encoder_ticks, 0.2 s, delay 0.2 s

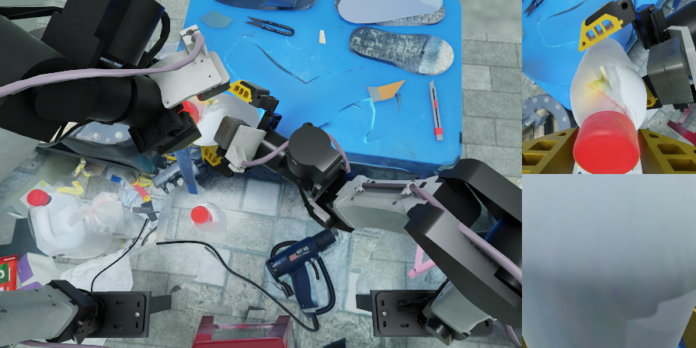R joints 47 107 41 64 -9 -33, 317 64 666, 56 83 -4, 71 -46 53, 94. L joints -35 89 99 -76 5 28, 276 101 771, 29 -30 -91, -88 -47 -13, 42. Camera 52 -13 1223, 29 1 -96, -1 -100 -2
2578,3267,2511,2777,1942,1674,94,1646,3061,3172,1188,2103,2363,42

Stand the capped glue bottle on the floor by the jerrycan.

2557,3160,2378,2785,1933,1689,94,1668,3046,3162,1161,2105,2341,31
